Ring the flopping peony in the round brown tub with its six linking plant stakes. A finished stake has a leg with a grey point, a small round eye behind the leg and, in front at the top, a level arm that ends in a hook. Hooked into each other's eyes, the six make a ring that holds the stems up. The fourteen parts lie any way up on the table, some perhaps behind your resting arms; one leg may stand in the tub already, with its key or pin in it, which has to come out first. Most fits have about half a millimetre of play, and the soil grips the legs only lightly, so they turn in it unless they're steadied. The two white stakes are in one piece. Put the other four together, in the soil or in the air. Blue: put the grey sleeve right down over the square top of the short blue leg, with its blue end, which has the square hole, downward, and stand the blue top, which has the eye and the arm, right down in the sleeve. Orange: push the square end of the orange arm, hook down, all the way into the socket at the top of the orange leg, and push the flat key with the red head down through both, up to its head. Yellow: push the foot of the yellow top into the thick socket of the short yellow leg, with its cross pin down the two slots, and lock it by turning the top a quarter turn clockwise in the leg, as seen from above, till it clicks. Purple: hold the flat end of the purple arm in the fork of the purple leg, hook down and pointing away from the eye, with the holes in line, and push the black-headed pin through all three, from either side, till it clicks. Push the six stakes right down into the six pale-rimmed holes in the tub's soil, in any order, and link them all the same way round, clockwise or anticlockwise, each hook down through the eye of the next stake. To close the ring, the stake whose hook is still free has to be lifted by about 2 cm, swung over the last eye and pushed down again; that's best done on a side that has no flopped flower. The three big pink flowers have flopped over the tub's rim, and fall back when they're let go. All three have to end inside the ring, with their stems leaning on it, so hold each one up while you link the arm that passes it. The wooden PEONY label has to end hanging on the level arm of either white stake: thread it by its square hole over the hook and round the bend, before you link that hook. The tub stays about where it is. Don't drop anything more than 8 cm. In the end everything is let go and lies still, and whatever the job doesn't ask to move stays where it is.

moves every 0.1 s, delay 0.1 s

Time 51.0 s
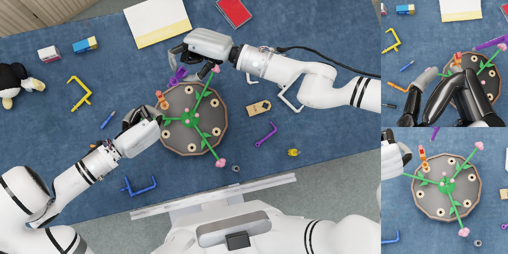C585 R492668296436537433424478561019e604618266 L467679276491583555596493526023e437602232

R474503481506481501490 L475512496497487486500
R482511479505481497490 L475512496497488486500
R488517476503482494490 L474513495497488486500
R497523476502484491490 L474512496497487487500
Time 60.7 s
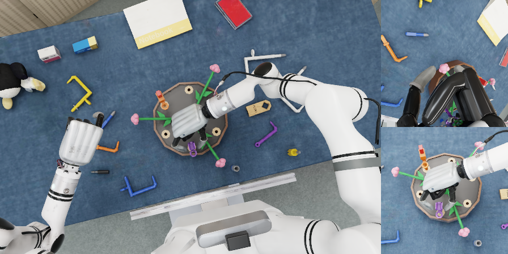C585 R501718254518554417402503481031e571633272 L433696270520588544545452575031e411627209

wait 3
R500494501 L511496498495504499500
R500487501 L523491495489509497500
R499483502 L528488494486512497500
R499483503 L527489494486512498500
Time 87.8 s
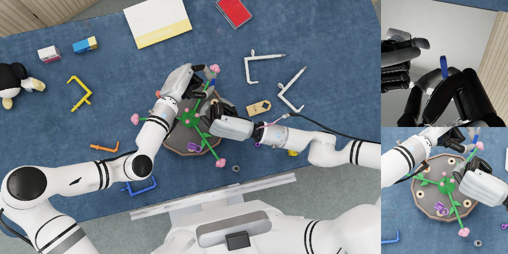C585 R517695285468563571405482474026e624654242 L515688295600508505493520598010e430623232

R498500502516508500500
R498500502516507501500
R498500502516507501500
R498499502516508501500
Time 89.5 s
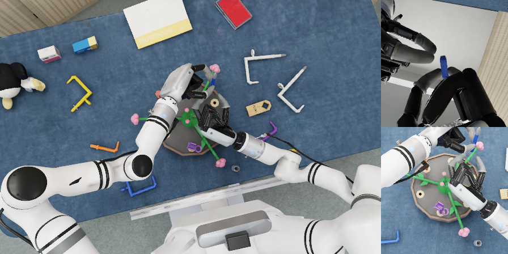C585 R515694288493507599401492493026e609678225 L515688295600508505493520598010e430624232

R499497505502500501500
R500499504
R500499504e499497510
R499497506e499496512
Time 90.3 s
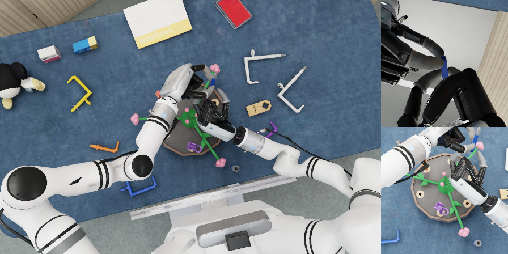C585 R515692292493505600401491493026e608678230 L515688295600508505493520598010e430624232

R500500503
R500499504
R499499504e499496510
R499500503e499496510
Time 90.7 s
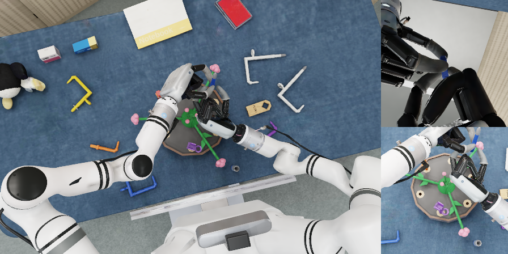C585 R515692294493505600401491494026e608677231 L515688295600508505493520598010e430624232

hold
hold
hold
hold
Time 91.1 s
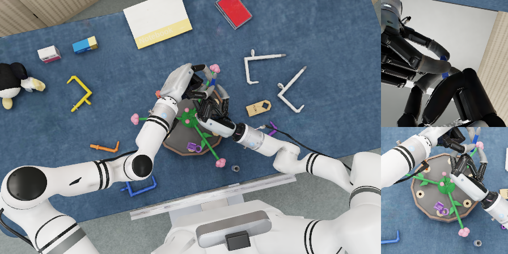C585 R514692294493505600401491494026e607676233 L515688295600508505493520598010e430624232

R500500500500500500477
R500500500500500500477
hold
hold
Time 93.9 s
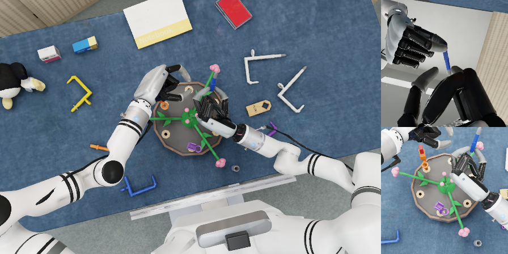C585 R514692294491513599401486493009e609676233 L497685293599510506492517598021e418619220

R500502498493499503496e503496504 L479504492502500502500
R500502497490499504496 L473504489502500503500
R500502495488499505496 L465506487502499504500
R501503497493499503496 L481502492
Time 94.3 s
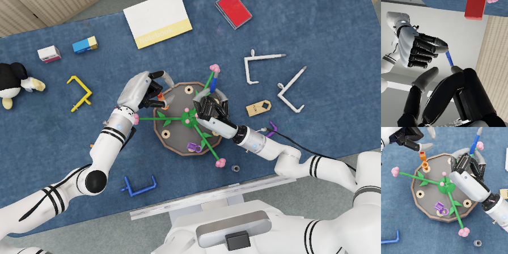C585 R514692293489525596402480494009e610675233 L487687289599514507491514599021e412620211

R501503497493499503496 L480504492502500502500
R501503497490499504496 L473504489502500502500
R500503496488499504496 L464507488502499504500
R500503498493499502496 L479504492502500503500
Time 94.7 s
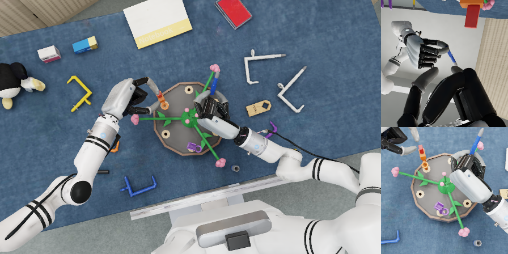C585 R515693292486536592404474495009e612674232 L476688285598516509490511599021e408622200

R500503497493499503496e503496504 L479504492502500503500
R501503496490499504496 L473504489502499503500
R500501496488498505496 L465507488502499505500
R500502498493499503496 L479504492502500503500
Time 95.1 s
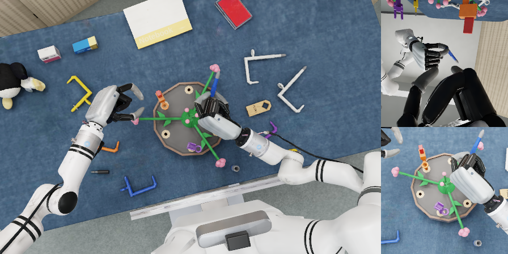C585 R515694290482546587405468497009e613672233 L466690281598519511488508599021e406623191

R501503497491499504496 L493503497501501503500
R501504494485498506496
R501503494483498507496
R501505494482498507496
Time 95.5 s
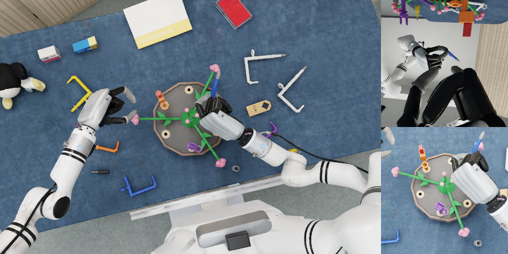C585 R515694289476559577408461501009e616671233 L462691280597521511488507599021e405624187

R501505494483498507496
R501504494483498507496
R501504494483498507496
R501505494483499507496
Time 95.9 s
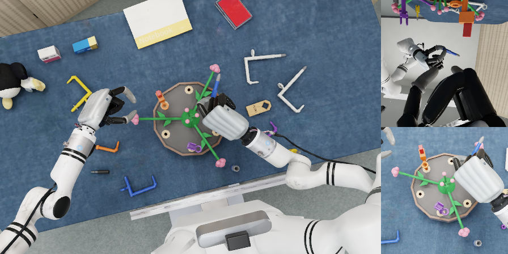C585 R515695287466573560413452509009e618668233 L462691280597521510488507599021e405624187

R501506494483499508496
R501506493483499508496
R502505494483499508496
R502506494483499508496
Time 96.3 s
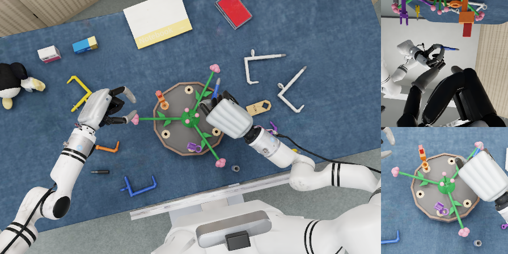C585 R515697285456580540419445521009e620666234 L462691280597521510488507599021e405623187

R503507494483500507496
R502507493483500508496
R503508493483500508496
R504508494484501508496
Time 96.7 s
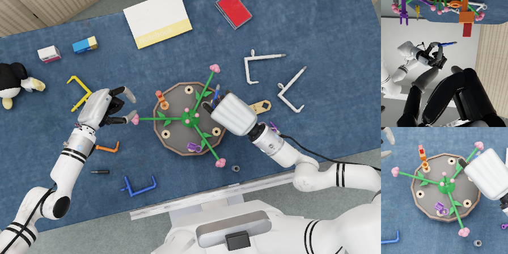C585 R516700282446582519426443534009e622664234 L462691280597521510488507599021e405623187

R504508495484501509496
R504508494484501509496
R505510495484502508496
R504510494484502508496
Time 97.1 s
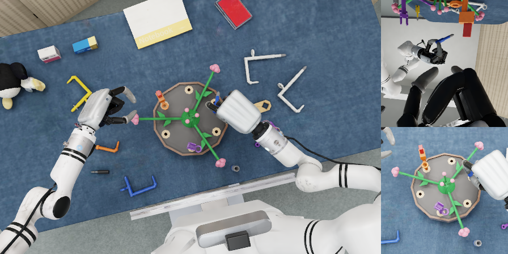C585 R517703280435576500434443549009e623663234 L462691280597521510488507599022e405623187

R505511494484502508496
R505511494484503508496
R506512494484503508496
R505511494483503509496
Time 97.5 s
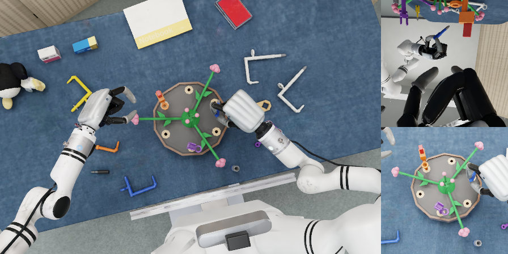C585 R519706277426565485442449564009e624663233 L462691280597521510488507599022e405623187

R505512494484503508496
R505512494484504508496
R505512493483504508496
R504512493483503508496
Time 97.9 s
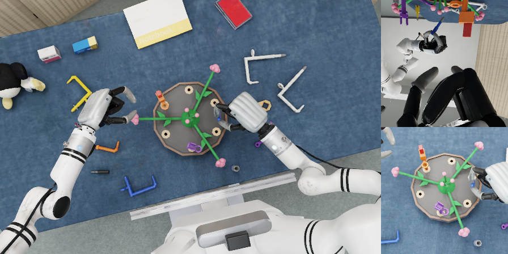C585 R521711275417550475452459578009e624663231 L462691280597521510488507599022e405623187

R504513493484503508496
R505513493484503508496
R505513493484503508496e499500503
R505513493484503508496
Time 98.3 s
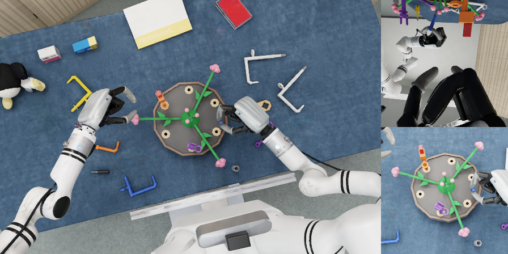C585 R523715272410532469460474588009e624663231 L462691280597521510488507599022e405623187

R503508496491501505496
R502507496492501504496
R502506495490502505496
R503509495489502505496
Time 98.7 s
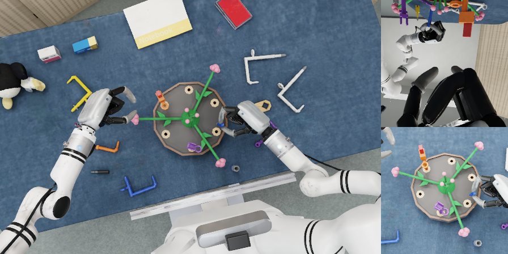C585 R524718271407519468465485592009e624663232 L462691280597521510488507599022e405623187

R502509495490501505496
R502508495491501504496
R501507494491501504496
R501507495492501504496
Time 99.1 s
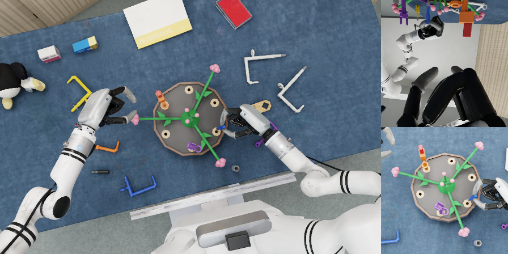C585 R525721270405507468468495595009e624663232 L462691280597521510488507599022e405623187

R500505497496501502496
R499502498
R499500498
hold
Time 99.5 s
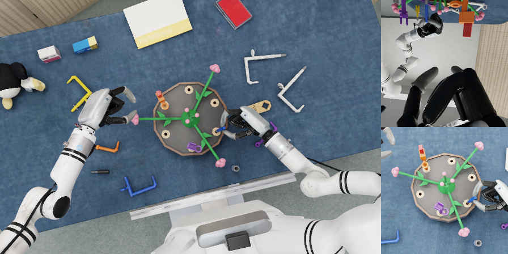C585 R525722269405504469469499595009e624664232 L462691280597521510488507599022e405623187

hold
R497502498500499495496
R494502498502499490496
R494500499501500492496
R495500499501500493496
R494502498502500491496
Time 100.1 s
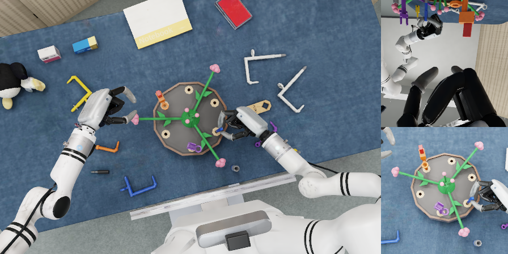C585 R523723268407517468467499595009e624663231 L462691280597521510488507599022e405623187

R494501498501500492496
R495499498
R498498500
hold
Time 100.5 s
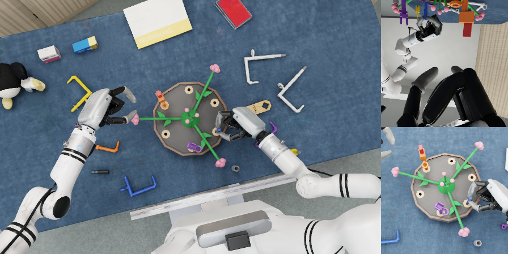C585 R522723268409526469468501595009e624664231 L462691280597521510488507599022e405623187

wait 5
R500502500
R500503499
R500503499
R500503499
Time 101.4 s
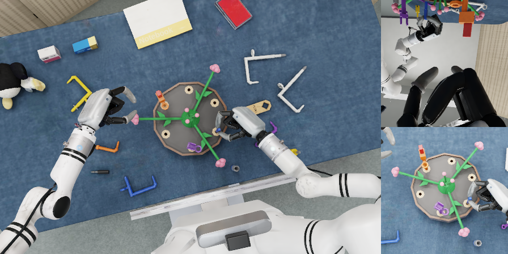C585 R522724268409525468467501595009e624664231 L462691280597521510488507599022e405623187

R500503499
R500503499
R500503499
R500503499
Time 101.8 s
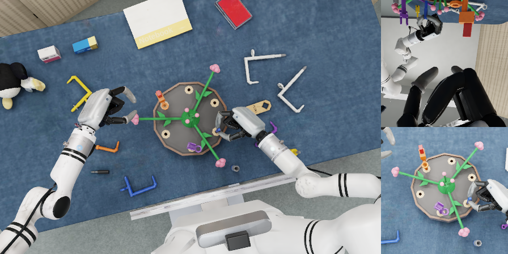C585 R522724268409525468467501595009e623664231 L462691280597521510488507599022e405623187

R499503498
R499503499
R499503499
R499503499
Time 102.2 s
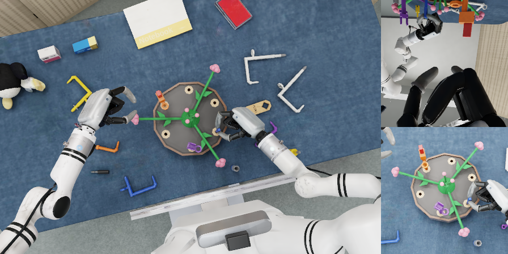C585 R522725268409525468467501595009e623665231 L462691280597521510488507599022e405623187

R499503499
R500503499
R500505499
R500508500
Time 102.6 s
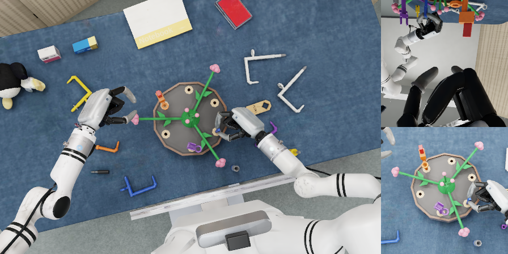C585 R522726268409525468468501595009e623665231 L462691280597521510488507599022e405623187

R499507500
R499506499
R500507499
R500506499
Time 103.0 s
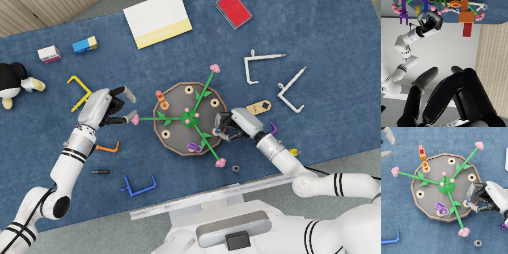C585 R522729268409525468467501595009e622666230 L462691280597521510488507599022e405623187

R500506500
R500507500
R500506499
R500506499
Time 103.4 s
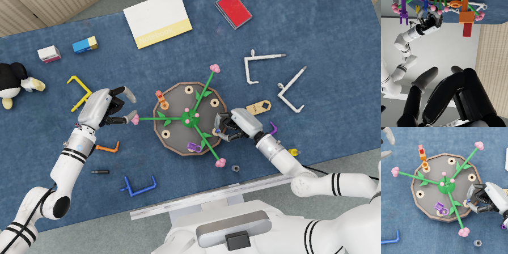C585 R522731268409525468467501595009e621667230 L462691280597521510488507599022e405623187

R500507500
R500506499
R500505499
R500505500
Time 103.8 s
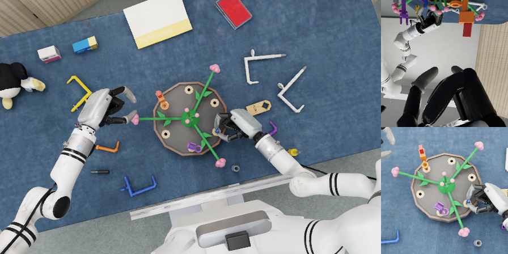C585 R522733268409525468467501595009e620668230 L462691280597521510488507599022e405623187

R500505499
R500504499
R500503500
R500503499
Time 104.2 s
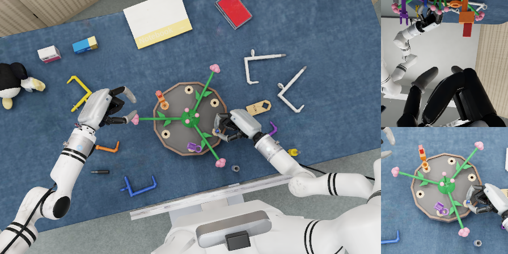C585 R522735268409525468467501595009e619669230 L462691280597521510488507599022e405623187

R500500500
hold
hold
hold
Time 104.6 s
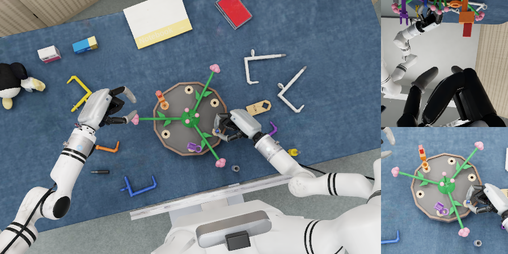C585 R522735268409525468467501595009e619669230 L462691280597521510488507599022e405623187

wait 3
R500501499
R501502499
R501503499
R501504499
R501504499
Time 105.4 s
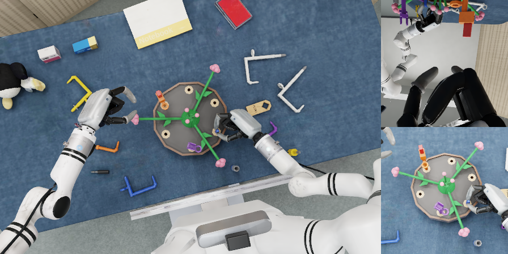C585 R522735268409525468467500594009e619669230 L462691280597521510488507599022e405623187

R500500500
hold
hold
hold
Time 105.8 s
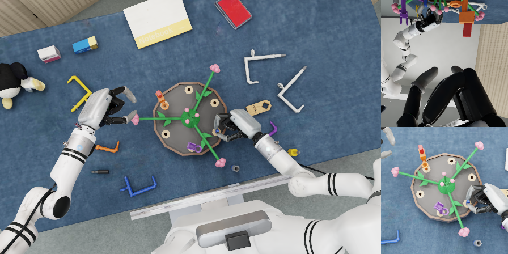C585 R522735268409525468467501595009e619669230 L462691280597521510488507599022e405623187

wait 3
R501501500
R502502500
R501503499
R501504499
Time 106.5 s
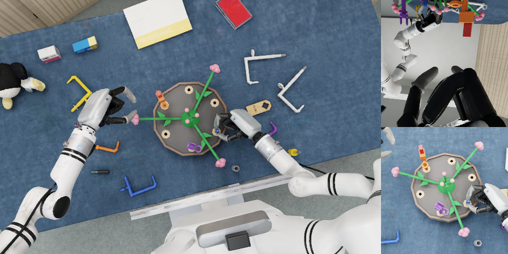C585 R522735268409525468467501594009e619669230 L462691280597521510488507599022e405623187

R501504499
R500500500
hold
hold
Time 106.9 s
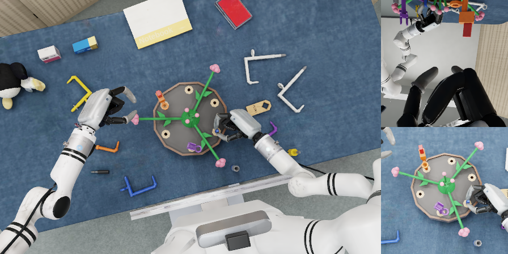C585 R522735268409525468467500594009e619669230 L462691280597521510488507599022e405623187

hold
hold
R500500500500500501531
R500500500500500501531
R500500500501500500518
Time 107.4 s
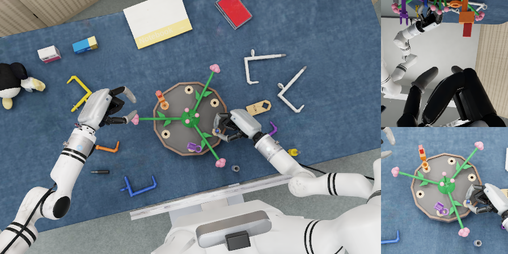C585 R522735268408525468467501595019e619669230 L462691280597521510488507599022e405623187

R499499500501500500505
hold
hold
hold
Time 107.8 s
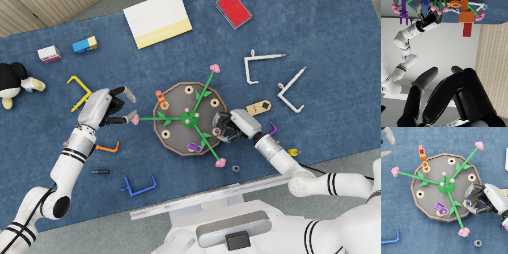C585 R522735268409525468467500594027e619669230 L462691280597521510488507599022e405623187

hold
hold
R504495501
R507490502
R514485504
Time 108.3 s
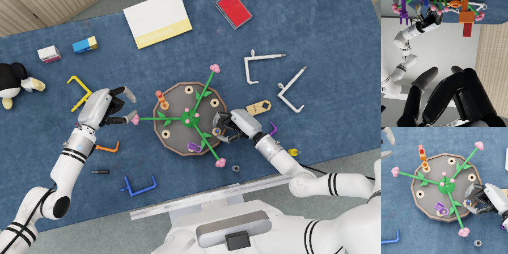C585 R522733268408525468467500595027e620668230 L462691280597521510488507599022e405623187

R519481505
R523495494502496499500
R523511482504493499500
R522519477504492497500
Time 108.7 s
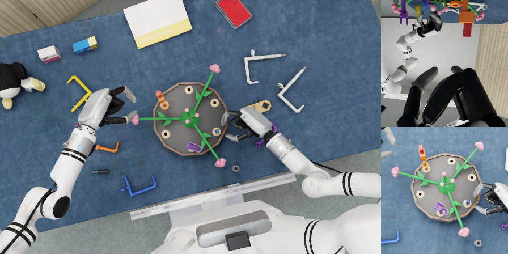C585 R530729267409524466465498593027e625662231 L462691280597521510488507599022e405623187

R518516476503492498500
R516514473502491499500
R516515471502490499500
R510509484501494499500
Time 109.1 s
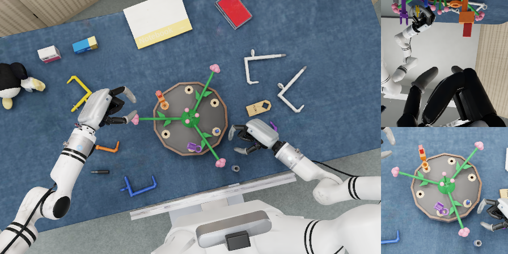C585 R537735256414526456454496588028e626662230 L462691280597521510488507599022e405623187

R507507485500495499500
R507505482499495500500
R508508481499494499500
R506506486500495500500
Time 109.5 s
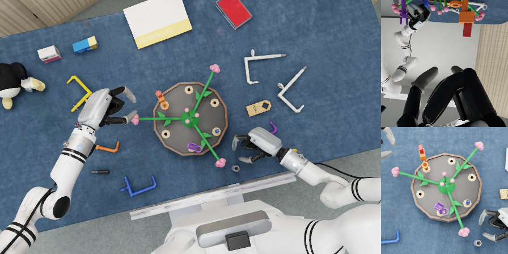C585 R540739249418526449447497585028e626662230 L462691280597521510488507599022e405623187

R503503493
R502502494500498500500
R503502493499498500500
R503503492
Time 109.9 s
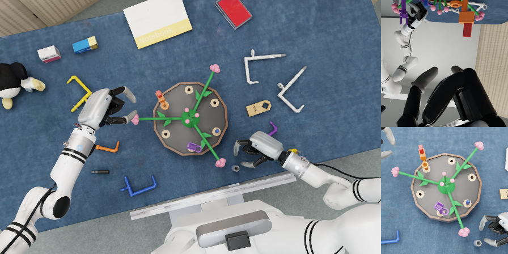C585 R542740245420526446443498582028e625662230 L462691280597521510488507599022e405623187

R502502493500498499500
R502502493500498500500
R503502494500498500500
R503503494500498500500
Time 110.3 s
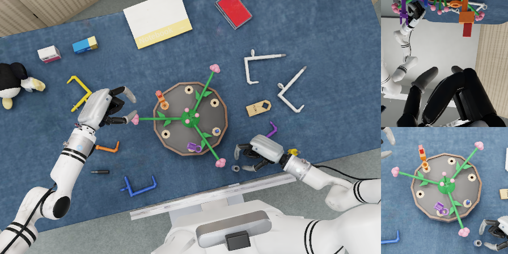C585 R543741242422526444441498581028e625662230 L462691280597521510488507599022e405623187

R501501496
hold
hold
hold
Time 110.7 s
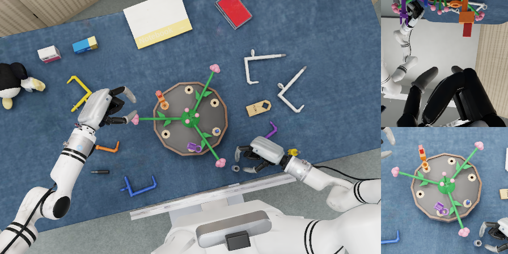C585 R543741240422526442440498580028e625663230 L462691280597521510488507599022e405623187

R498502499
R496504498500500499500
R496504498
R496504498
R496504497
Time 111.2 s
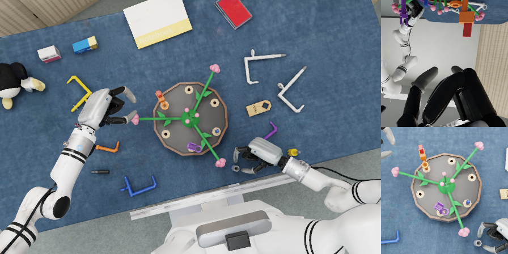C585 R542742240423526442440498580028e625664229 L462691280597521510488507599023e405623187

R497505497
R497505498
R496505497
R496505497
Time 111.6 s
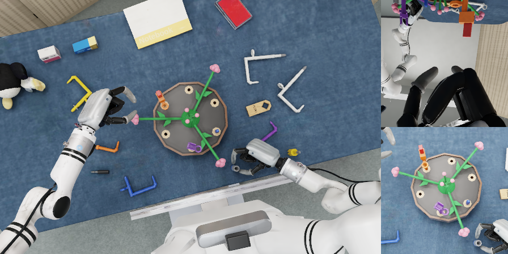C585 R540744238423526442440498580028e624665228 L462691280597521510488507599023e405623187

R497505498
R498504498
R498504498
R498503498
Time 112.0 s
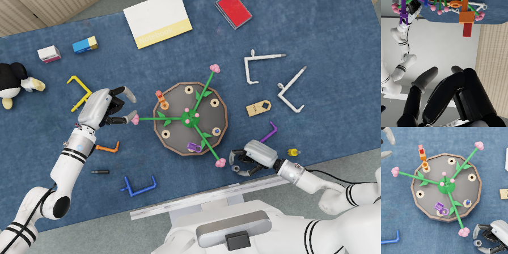C585 R539745237423526442440498580028e623667227 L462691280597521510488507599023e405623187

R500502499
hold
hold
hold
R500501500499500499469
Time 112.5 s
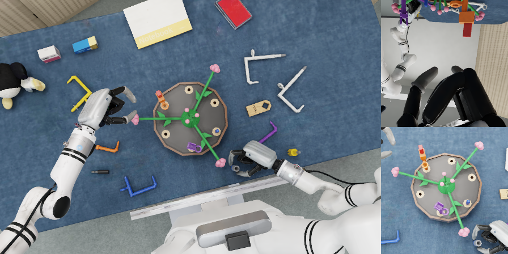C585 R538745237423526442440498580028e622667227 L462691280597521510488507599023e405623187

R500501500499500499469
R501501501500500500487
R500500501500500500487
R499500500500500500487
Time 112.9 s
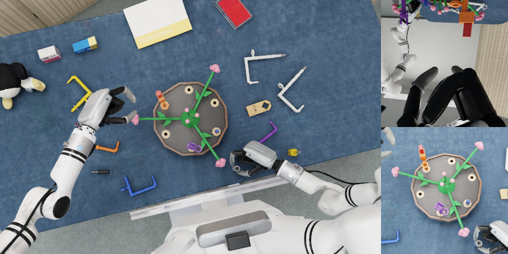C585 R539745237423526442440499580018e623667227 L462691280597521510488507599023e405623187

hold
hold
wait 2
R500489501
R500478500
